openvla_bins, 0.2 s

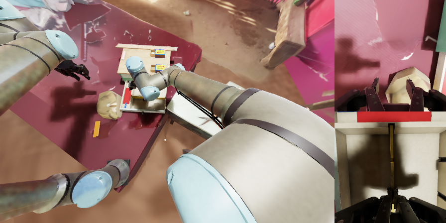R -139 -106 693, -1 30 95, 8 -95 30, 5. L -509 -202 568, -4 30 95, 100 -6 6, 56. Camera 680, 2 -30 -95

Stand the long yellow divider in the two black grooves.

128 128 129 128 130 127 46 128 128 128 128 128 128 162
